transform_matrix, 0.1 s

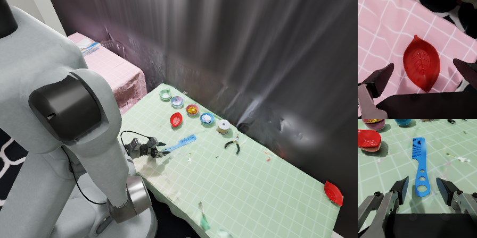R 324 -97 25, 75 -32 -58, -39 -92 0, 54. L 287 627 38, 12 -17 -98, -84 -55 0, 100. Camera -78 -510 1009, 48 39 -78, 63 -78 0
right matrix: 0.536 -0.389 0.749 0.324 -0.227 -0.921 -0.316 -0.097 0.813 0.000 -0.582 0.025; gripper: 0.054
left matrix: 0.533 -0.838 0.116 0.287 -0.820 -0.545 -0.173 0.627 0.208 -0.003 -0.978 0.038; gripper: 0.100

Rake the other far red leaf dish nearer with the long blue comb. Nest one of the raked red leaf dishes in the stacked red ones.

right matrix: 0.533 -0.386 0.753 0.326 -0.226 -0.922 -0.313 -0.097 0.815 -0.003 -0.579 0.022
left matrix: 0.534 -0.837 0.117 0.288 -0.820 -0.546 -0.171 0.629 0.207 -0.005 -0.978 0.031
